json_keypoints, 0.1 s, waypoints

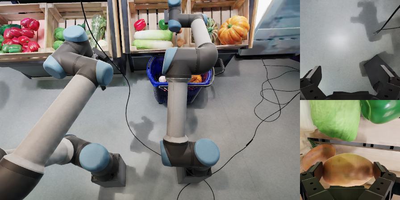R 915 -240 529, 42 -24 -88, 90 0 43, 76. L 331 252 619, 0 0 -100, -65 -76 0, 85. Camera -200 4 1271, 54 -1 -84, -4 -100 -1
{"right": {"points": [864.5, -211.6, 633.6, 871.9, -239.8, 507.7, 958.4, -239.7, 549.5]}, "left": {"points": [330.3, 252.1, 739.1, 296.6, 211.9, 619.1, 365.0, 291.5, 619.1]}}

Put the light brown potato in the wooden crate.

{"right": {"points": [894.3, -231.6, 588.7, 916.1, -254.5, 469.6, 967.2, -256.7, 492.6]}, "left": {"points": [330.2, 252.1, 739.0, 296.6, 211.9, 619.0, 365.0, 291.5, 619.0]}}
